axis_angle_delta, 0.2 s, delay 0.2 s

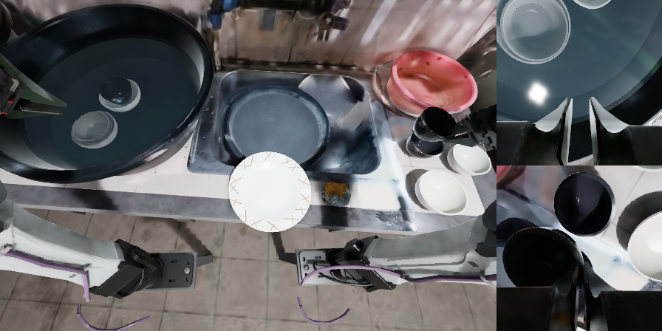R 278 -491 347, 34 -25 -91, -91 -33 -25, 5. L 336 405 403, 48 -24 -84, 48 -73 48, 19. Camera 42 4 752, 39 -2 -92, -2 -100 2

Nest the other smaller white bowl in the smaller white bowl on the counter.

right position: -0.3 -3.4 -2.9; rotation: -0.94 0.09 -0.32 7.2; gripper: 0.0
left position: -1.5 5.3 -4.1; rotation: 0.44 0.86 0.25 13.2; gripper: 1.9
